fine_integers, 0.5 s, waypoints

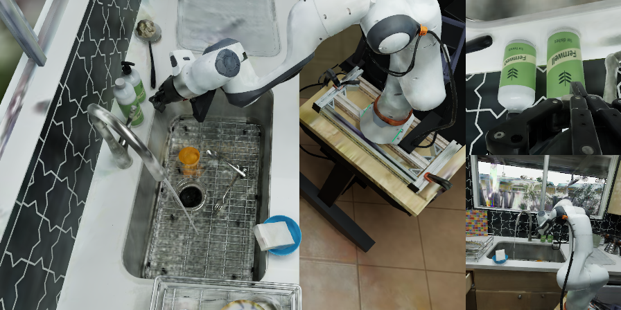R 647 -483 399, 36 -61 -71, 86 50 0, 0. Camera 925 188 1346, -31 -34 -89, -74 67 0
64687,-48261,39892,12053,20950,-4922,0

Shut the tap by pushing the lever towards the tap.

70688,-49857,39553,12030,20923,-4924,0
